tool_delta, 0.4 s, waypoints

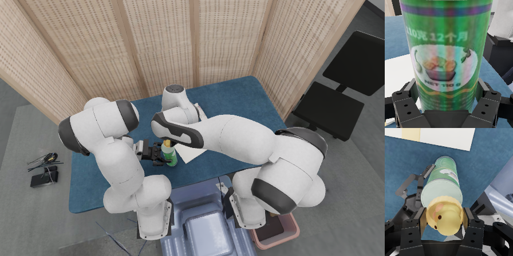R -132 859 435, -18 97 -17, 70 0 -72, 44. L -146 1026 431, 93 35 6, 7 -1 -100, 65. Camera 1126, -1 86 51, 100 2 0

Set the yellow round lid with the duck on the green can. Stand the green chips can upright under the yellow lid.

R493492502500500500460 L499499501500500500460
